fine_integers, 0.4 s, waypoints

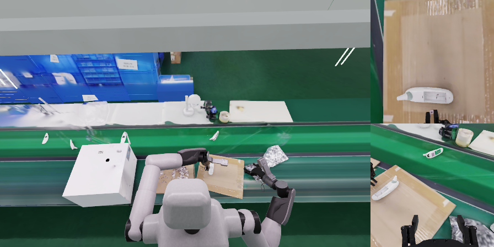R 365 -433 173, 77 29 -57, 38 -93 3, 70. L 434 -167 64, 15 -26 -95, -95 22 -21, 6. Camera -108 16 1240, 64 -2 -77, -5 -100 -2
36472,-43337,17260,-26018,-5312,-13743,7040,43369,-16670,6370,18883,-24186,4628,582

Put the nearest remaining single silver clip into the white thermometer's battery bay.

36472,-43337,17260,-26018,-5312,-13743,7040,43618,-17937,6138,18152,-24539,4715,282
